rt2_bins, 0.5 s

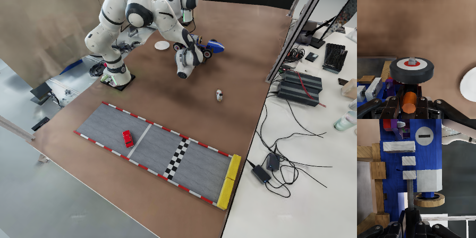R 414 -33 127, -9 100 0, 1 0 100, 18. L 238 -51 142, -3 25 -97, -100 -8 0, 23. Camera 846 -1128 869, -28 48 -83, 87 49 -2

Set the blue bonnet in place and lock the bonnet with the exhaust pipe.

0 118 127 128 127 127 129 255 128 128 128 128 128 128 254
